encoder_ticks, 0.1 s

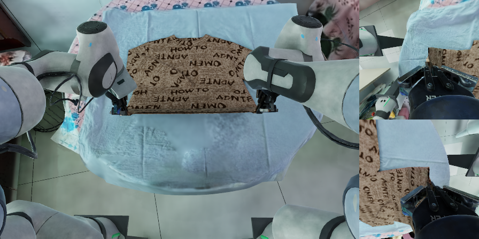R joints -17 -10 24 -144 13 127 -97, 408 -242 166, -14 8 -99, -99 -8 13, 9. L joints -19 -11 7 -145 0 127 80, 399 224 173, -12 1 -99, 99 -3 -12, 9. Camera -5 -4 933, 44 4 -90, 2 -100 -4
1851,1932,2321,411,2194,3489,947,9,1835,1918,2131,399,2047,3491,2955,9

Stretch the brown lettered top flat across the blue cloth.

1856,1940,2333,373,2171,3528,941,0,1830,1926,2133,359,2026,3527,2957,0
